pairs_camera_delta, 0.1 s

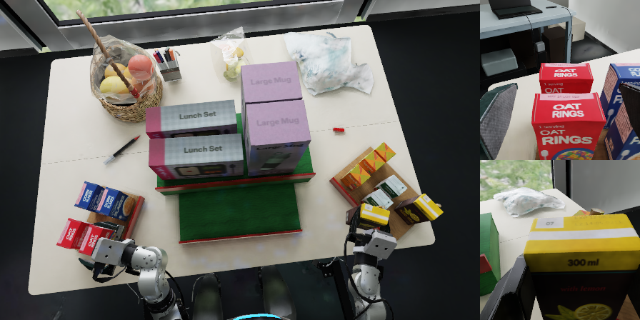R 326 135 742, 29 -86 42, 96 28 -10, 57. L -364 200 729, -95 -21 23, 27 -91 30, 81. Camera 926, -1 -31 -95

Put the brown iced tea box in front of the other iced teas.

R: position x=+43 y=+12 z=-9 rotation rx=-0.4 ry=+2.7 rz=+6.9 grip=-14 | L: position x=+0 y=+0 z=+0 rotation rx=-0.1 ry=+0.0 rz=+0.0 grip=+1
